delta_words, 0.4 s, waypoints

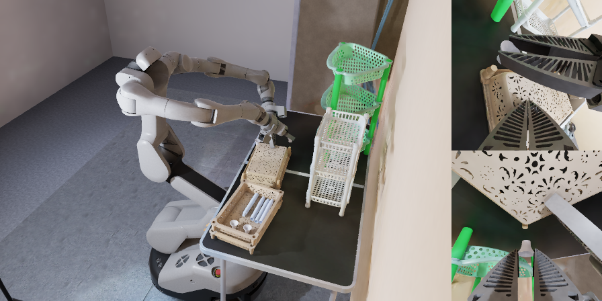R 337 1144 1797, 62 65 44, -58 0 81, 29. L 246 1189 1784, 6 60 -79, -45 -70 -56, 0. Camera 1253, 0 56 83, 100 0 0

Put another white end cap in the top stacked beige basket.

R up 8 near 2 tipaway 0 close 6 L left 2 down 9 away 7 tipaway 1
